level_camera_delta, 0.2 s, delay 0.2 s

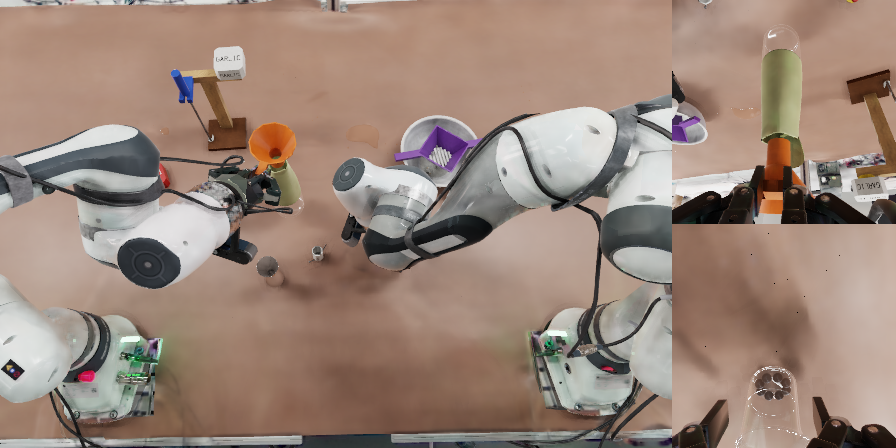R 171 1019 290, 45 88 -15, 32 0 95, 69. L -145 746 363, 22 71 66, -95 0 32, 16. Camera 1055, -1 94 33, 100 1 0

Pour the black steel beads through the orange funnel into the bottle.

R501498500500500500501 L498496500501500500484
